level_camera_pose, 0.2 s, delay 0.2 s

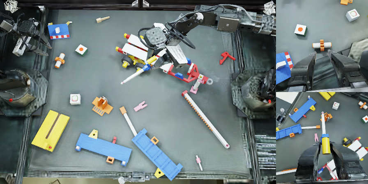R 43 741 375, -57 77 -29, -46 0 89, 17. L -362 914 525, 67 71 -21, -30 0 -95, 27. Camera 993, 0 93 35, 100 0 0
R511685344443577471454500589017 L410728381567571479470500405027

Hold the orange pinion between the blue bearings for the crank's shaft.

R511685344443577471454500589000 L410730380568570477468500405028
